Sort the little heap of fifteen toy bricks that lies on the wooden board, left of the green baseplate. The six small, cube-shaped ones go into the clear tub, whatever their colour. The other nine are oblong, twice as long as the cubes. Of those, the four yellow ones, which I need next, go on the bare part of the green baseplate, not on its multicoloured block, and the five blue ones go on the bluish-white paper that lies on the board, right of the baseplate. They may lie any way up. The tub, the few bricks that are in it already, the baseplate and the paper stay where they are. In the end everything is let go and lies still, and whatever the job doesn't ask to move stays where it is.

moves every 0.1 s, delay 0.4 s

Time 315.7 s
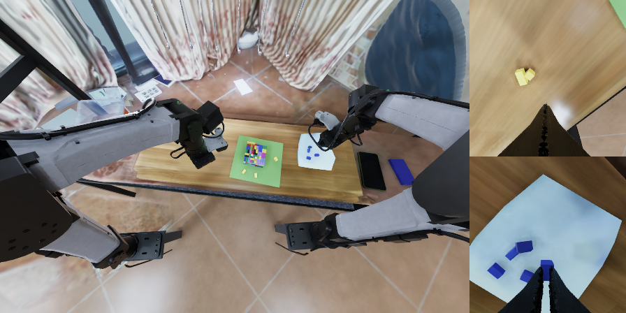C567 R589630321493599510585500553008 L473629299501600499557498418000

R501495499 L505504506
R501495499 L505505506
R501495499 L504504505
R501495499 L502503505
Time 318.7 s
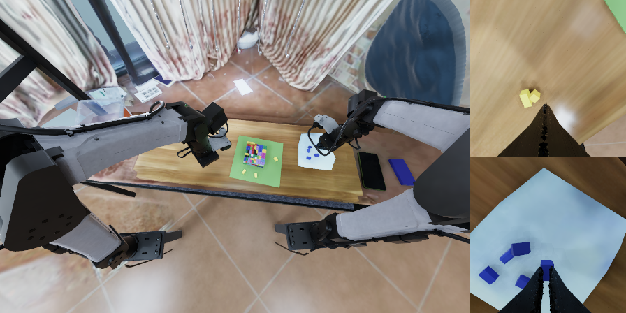C567 R589634320493599513584499555008 L476633303502600503556501417000

R500509500 L495513494497500502500
R500509500 L494510493497500502500
R500509499 L494508493498500502500
R500509499 L494506493
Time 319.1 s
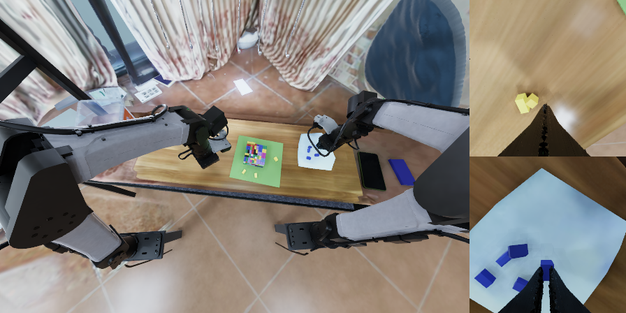C567 R590634321493599514584498555008 L476636302501600502556501417000

R500509499 L494507493
R500509499 L494506492497500502500
R500509499 L494506492497500502500
R500508499 L494506492497500502500
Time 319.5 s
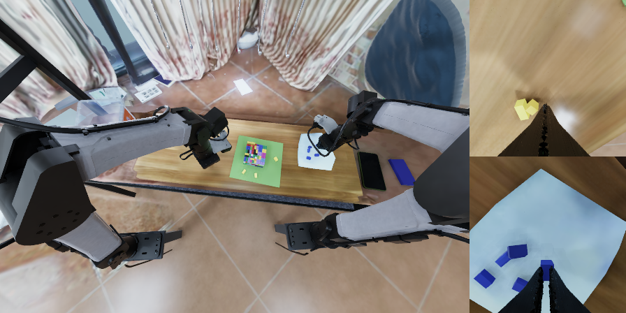C567 R590634321493599514584498555008 L476637303501600502556501417000

R500505500 L494506493
L495506493
L495506493
L495506493
L495506493
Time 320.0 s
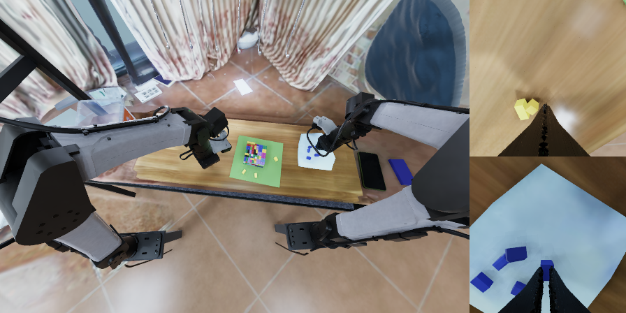C567 R590636321492599512584500555008 L476637303501600502556501417000

L495506494
L495506494
L496505495
L496504495
L496504495
L497503496
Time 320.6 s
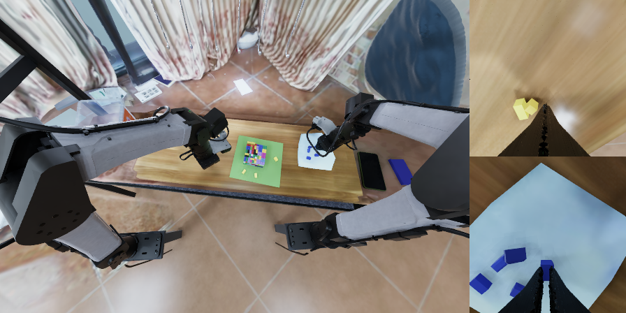C567 R590637321492599512584500555008 L476638303501600502556501417000

L498501498
L498501498
L499501498
L498501498
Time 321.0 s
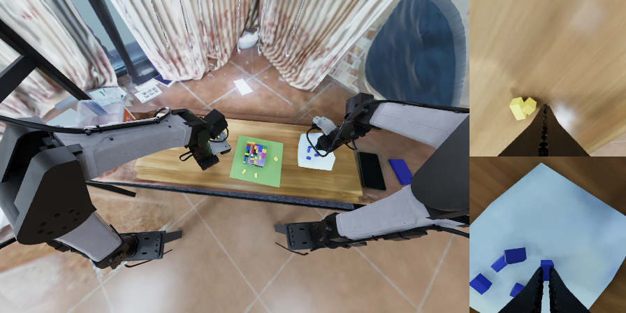C567 R590637321492599512584500555008 L476638302500600501556501417000

L498501498
L498501498
R500499500500500500511 L496501502
R500499500500500500511 L493501506
R500499500500500500507 L491501510
L490501513
L487501516
L486501518
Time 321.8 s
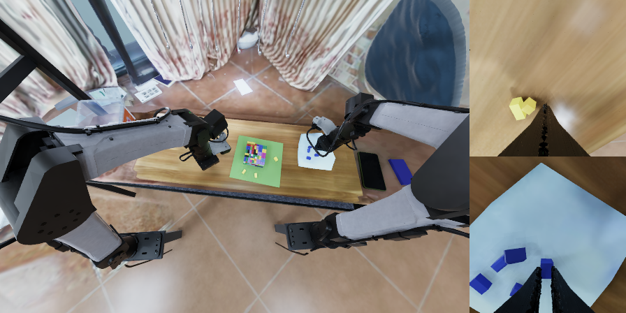C567 R590637321492599512584500555015 L476639302500600501556501417000

L487501518
L487501517
L489501513
L491501509
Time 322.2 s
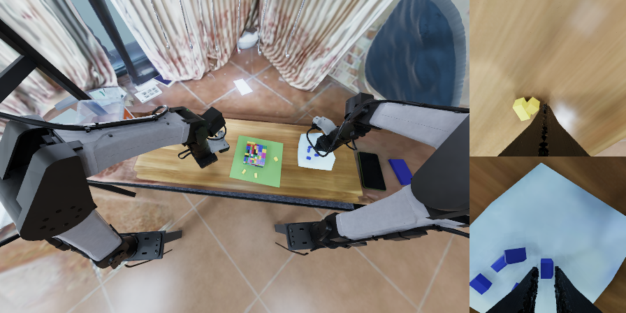C567 R590637321492599512584500555018 L474639303500600501555500417000

L494495505
L495489503
L496479503
L495470502
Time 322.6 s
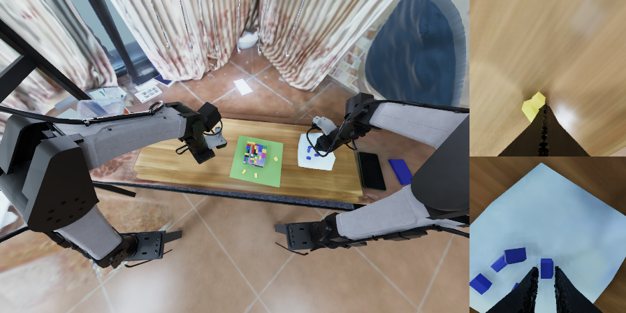C567 R590637321492599512584500555018 L472639307501600501555500417000

L498465497500498501525
L500465491500497501525
L500467489500496501517
L505469490501493500500
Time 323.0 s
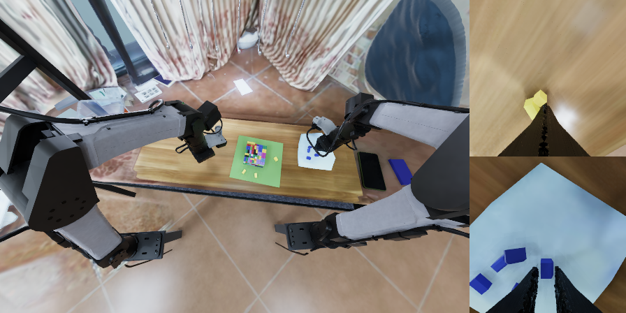C567 R590637321492599512584500555018 L472637308501600501555500417000

L510471493502492499500
L509473496503492498500
L505478499503492498500
L502483501502493499500
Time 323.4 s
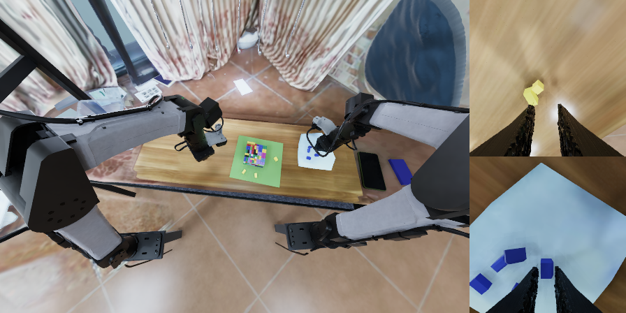C567 R590637321492599512584500555018 L472634307498600498556500417024

L501486503502494499500
L502489504502494499500
L502492505502495499500
L503492505502495499500
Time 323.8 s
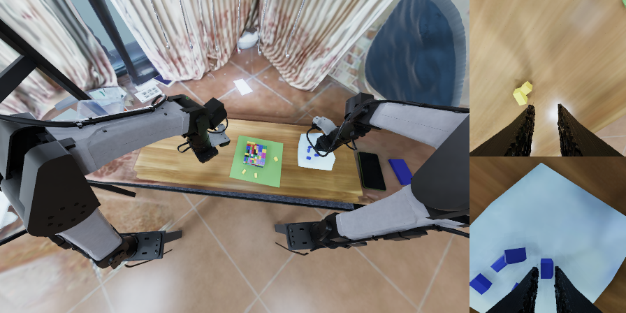C567 R590637321492599512584500555018 L475632305498600499560500420024

L503492505502496499500
L503492505502497499500
L502492505502497499500
L502492505502497499500
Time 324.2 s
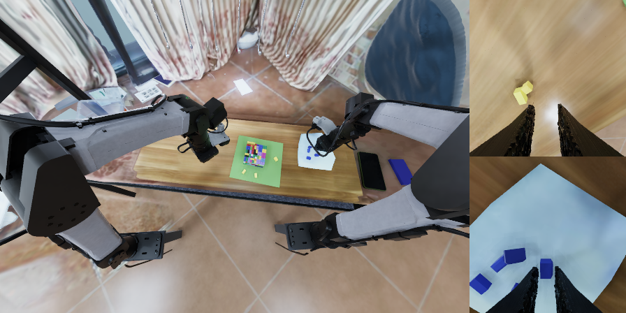C567 R590637321492599512584500555018 L475632305498600499562500422024

L503492505502497499500
L502492505502498499500
L502492505502498499500
L503492505502498499500
L502492505502498499500
L502492505502498499500
L502492505502498499500
L503492505502498499500
L503492505502498499500
L502493504502498499500
L501494503
L501494503
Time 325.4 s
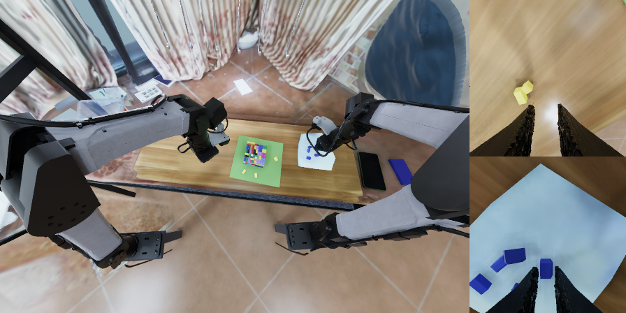C567 R590637321492599512584500555018 L475632305499600499563500422024

L501494503
L501494502
L501494502
L501494503
L501494503
L501494503
L501494503
L501494502
L501494502
L500495501
L500495501
L500495501
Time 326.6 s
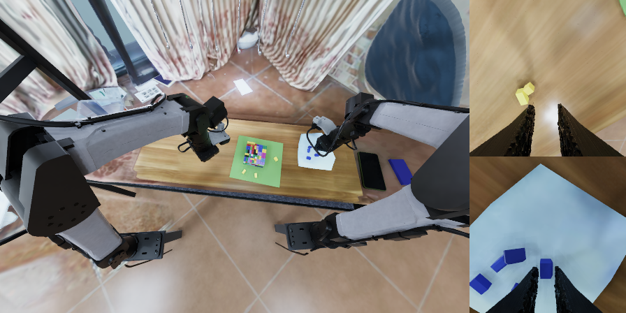C567 R590637321492599512584500555018 L476631306499600500564500423024

L500496502501504500500
L500496503501509500500
L500496505500517500500
L500497506500524500500
L499499506500528500500
L497503504498530501500
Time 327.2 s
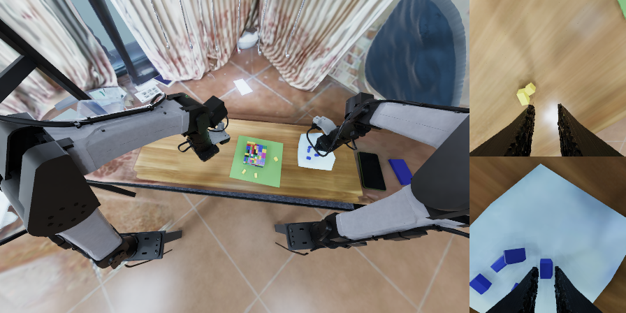C567 R590637321492599512584500555018 L476631306499600500564501423024

L497506504498531502500
L498506504498531502500
L497506504498531501500
L496506504498531501500
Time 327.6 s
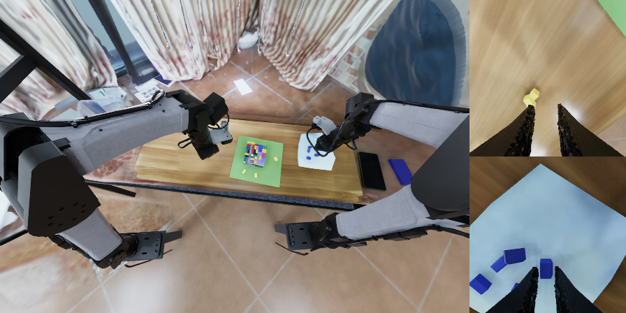C567 R590637321492599512584500555018 L477630308501600502548502412024

L496507504499531501500
L496508504499531501500
L496508504499531500500
L497509504499531500500
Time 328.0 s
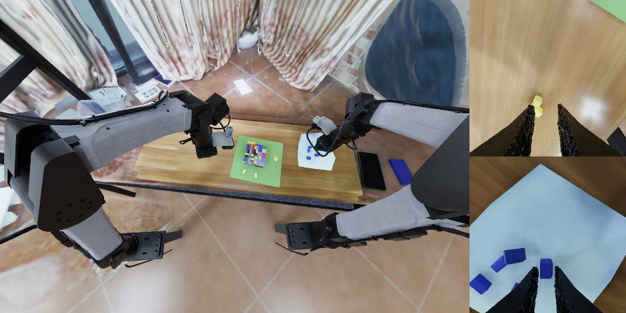C567 R590637321492599512584500555018 L477631309500600502521502402024

L497509504499523500500
L496509503499515500500
L496508503499508500500
L496507502499505500500
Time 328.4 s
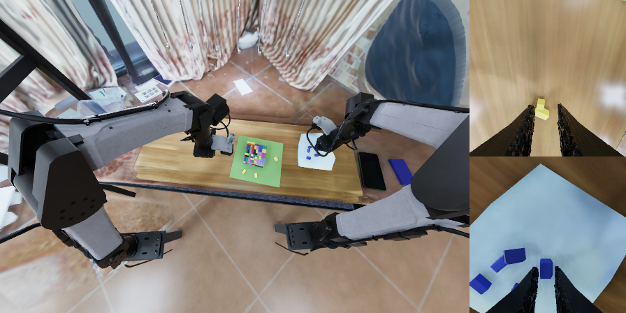C567 R590637321492599512584500555018 L477632309500600501493501400024

L495507501499503501500
L495507501
L495507501
L495507501
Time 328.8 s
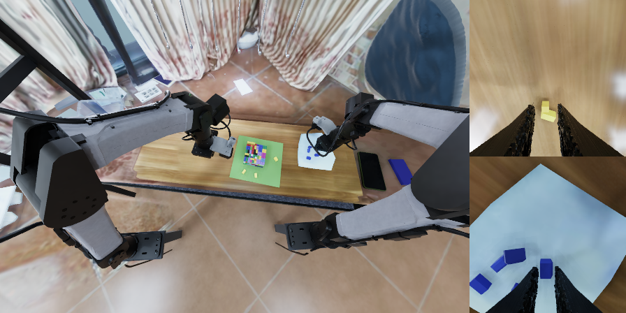C567 R590637321492599512584500555018 L477632310500600502479502402024

L496507500
L496507500
L496507500
L496507500
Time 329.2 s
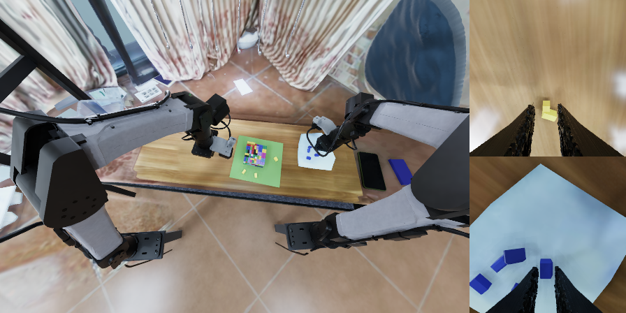C567 R590637321492599512584500555018 L477632310500600502478502402024

L496507500
L496506500
L496505500
L497503499
L498503498
L498502498
L498502498
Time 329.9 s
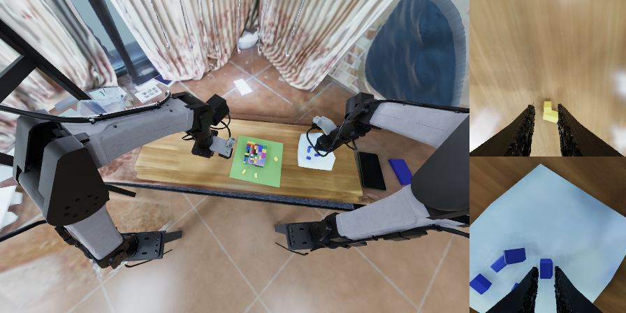C567 R590637321492599512584500555018 L477633311499600502477502403024

L498502497
L498502497
L498502497
L498502497
L498502497
L499502498
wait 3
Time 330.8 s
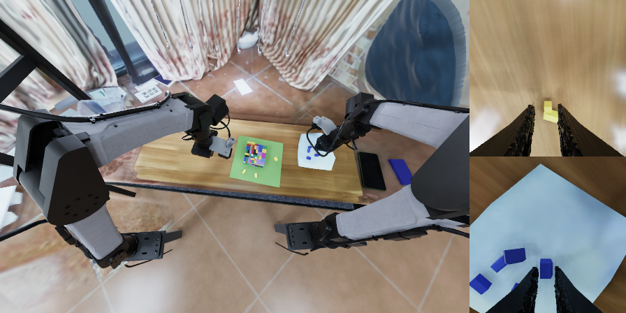C567 R590637321492599512584500555018 L476634311499600502477501403024

L500503500
L500506500
L500509500
L500510500
L500510500
L501510500
L501507501
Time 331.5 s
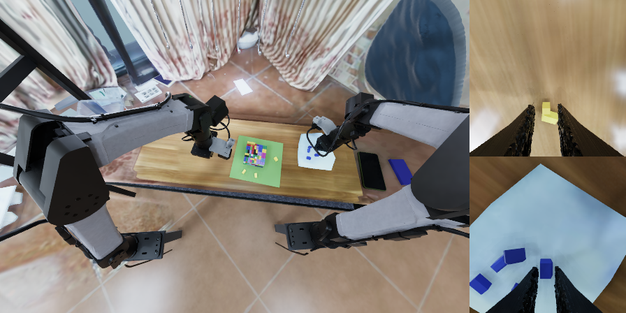C567 R590637321492599512584500555018 L476635311499600501477501403024

L501504501
L501502501
hold
hold
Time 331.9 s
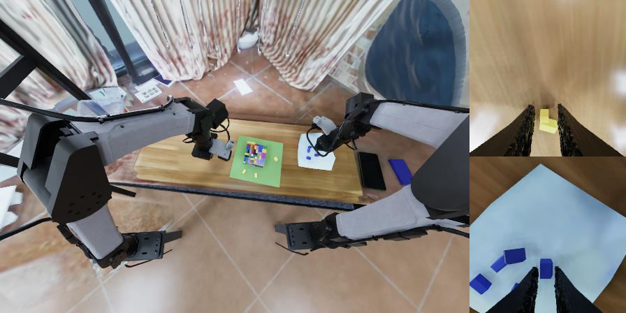C567 R590637321492599512584500555018 L476638310499600501477501403024

hold
R500493500 L500501499499500500482
R500486500 L500501499499500500482
R495474500 L500501499499500500492
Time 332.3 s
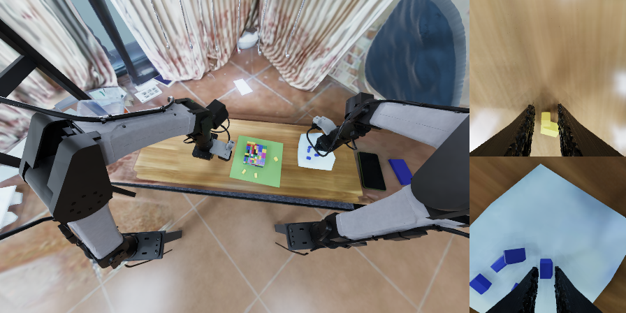C567 R590637321492599512584500555018 L476638311499600501477501403024

R490465496
R476464491 L500495499
R465469488497500500500 L500490499
R464480485495501501500 L500488499
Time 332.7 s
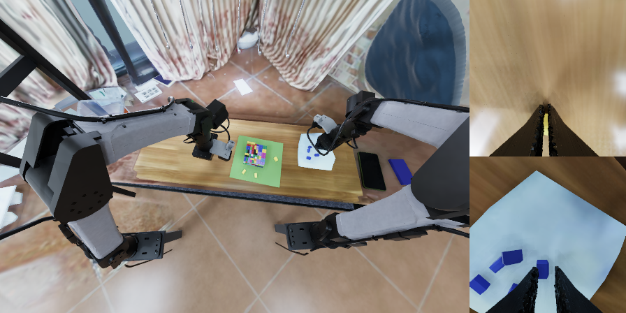C567 R590635322493599514584499555018 L476638311499600501477501403006

R464487484494501500500 L500478499
R464490485495502500500 L500467500
R468491487496502499500 L500464500
R465490488497501499500 L488461503501494497500
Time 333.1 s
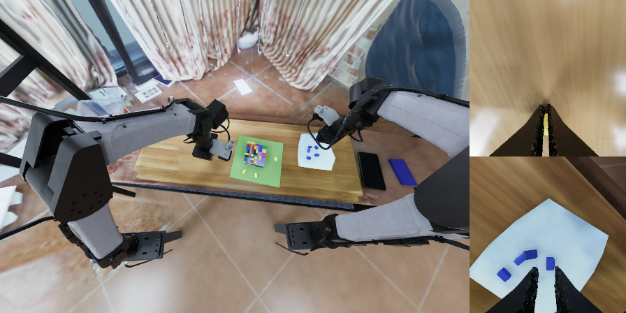C567 R584625324492598517582497558018 L476638311499600501477501403006

R466490488498501499500 L475460504501488496507
R470490489 L473459505502486495500
R469490490498501498522 L469459507503483493490
R468490491498501498522 L468464505503482493494
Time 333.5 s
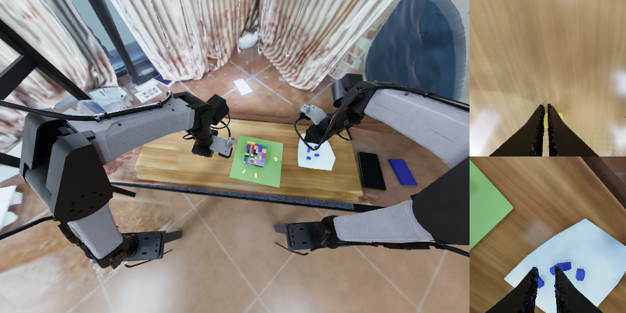C567 R571622322490599514580500561018 L476634312499600501477501403006

R469491491498501498511 L469471503502483493495
R468493491498501497500 L466474505502482493495
R469495490498501497500 L467473506503481492495
R471496491498501497500 L471473507504482491495
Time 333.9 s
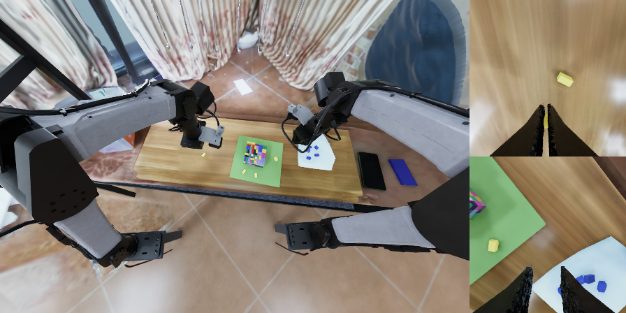C567 R559620320488598513577501564034 L466628317501600504489504401006

R470499492497501497500 L471471509505482491495
R470501493497501497500 L471471511506482490495
R471504493496501496500 L474472511506483491495
R470508492496501496500 L472471513507482491495
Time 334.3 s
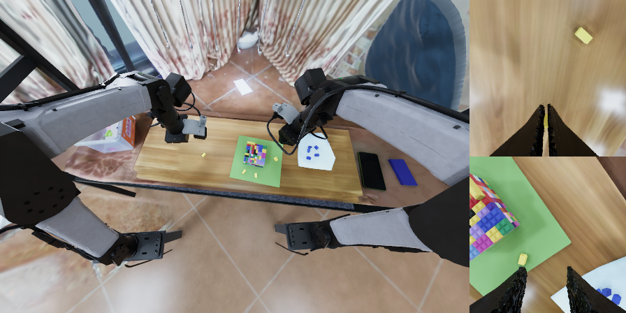C567 R546617319487598514574501567040 L453625320503600504508504400006

R469509492496501495500 L472471515507482491495
R471509493496501495500 L475470515508483491495
R470508494497501495500 L474467518509482491495
R470509494497501495500 L473464521510482491495
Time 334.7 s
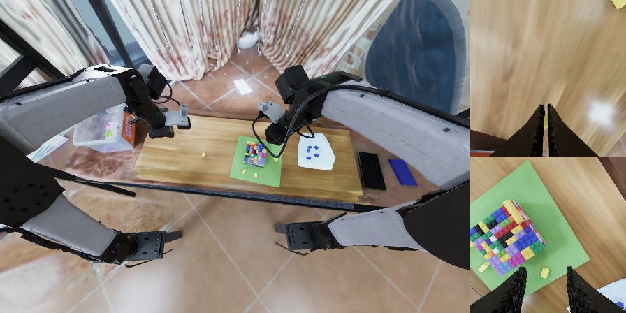C567 R534615318485598514571501570040 L441622324506600507525505403006

R473509494497501495500 L476462522511483491495
R471510494497501495500 L473464522511482491495
R471510494497501495500 L472467521509482491495
R472510494497501495500 L474469520509483492495
